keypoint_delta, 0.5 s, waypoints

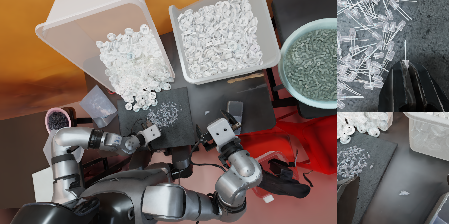R 19 511 -14, -44 61 66, 85 4 53, 80. L -193 684 -68, 44 86 25, 49 1 -87, 3. Camera 696, -21 98 2, 98 21 0

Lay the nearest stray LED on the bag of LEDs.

R500500500 L412403535494502500499502493
